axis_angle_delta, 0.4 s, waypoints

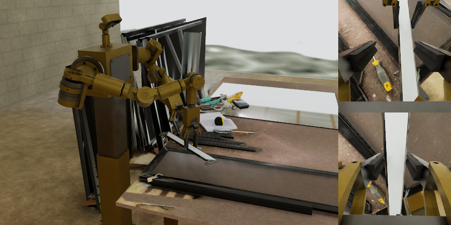R 493 -119 82, 0 -1 -100, -60 -80 0, 44. L 432 -31 128, 50 -41 -76, -62 -79 2, 74. Camera 943 -1675 864, -32 88 -34, 94 34 0

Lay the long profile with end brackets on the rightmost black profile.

right position: 0.0 0.0 0.0; gripper: 0.0
left position: -0.9 -3.2 0.4; rotation: 0.46 -0.03 0.89 1.2; gripper: 7.3
